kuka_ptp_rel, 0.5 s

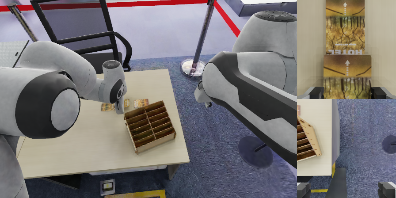R joints -3 -39 -5 -154 -4 115 40, 332 -301 311, 0 -2 -100, 0 -100 2, 78. L joints -16 33 -1 -117 1 151 -63, 568 78 29, 1 0 -100, 100 -1 1, 53. Camera 57 -37 739, 59 -4 -81, -9 -100 -1

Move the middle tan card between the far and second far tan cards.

L: PTP_REL {A1 -0.62, A2 1.94, A3 0.07, A4 0.84, A5 0.02, A6 1.09, A7 -0.58}
L: GRIP(48.4)
